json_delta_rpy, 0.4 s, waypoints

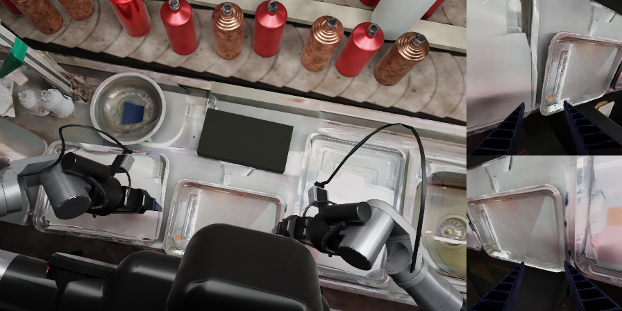R 169 -122 97, -3 43 -90, -7 -90 -43, 57. L 163 220 89, 2 -42 -91, 16 -89 42, 58. Camera 142 1 1076, 20 4 -98, 20 -98 0

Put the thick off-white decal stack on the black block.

{"right": {"position": {"x": 7.1, "y": 35.1, "z": 56.6}, "rotation": {"roll": -0.1, "pitch": 3.2, "yaw": -6.9}, "grip": 0.63}, "left": {"position": {"x": 1.1, "y": 51.1, "z": 29.5}, "rotation": {"roll": 2.0, "pitch": 4.0, "yaw": 11.3}, "grip": 0.63}}
